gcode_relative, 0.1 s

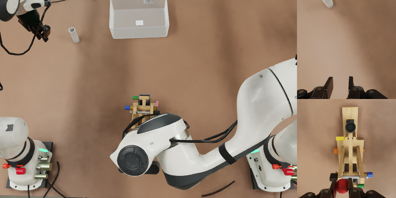R 26 6 315, 44 -4 -89, 3 100 -3, 23. L 428 443 332, 0 0 -100, -41 -91 0, 30. Camera -239 -15 1154, 42 1 -91, 0 -100 -1

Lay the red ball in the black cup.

T1 G91 G1 X-5.5 Y1.6 Z-9.0 A0.6 B-0.4 C0.4 S0.5
T2 G91 G1 X0.0 Y0.0 Z0.0 A0.0 B0.0 C0.0 S28.9
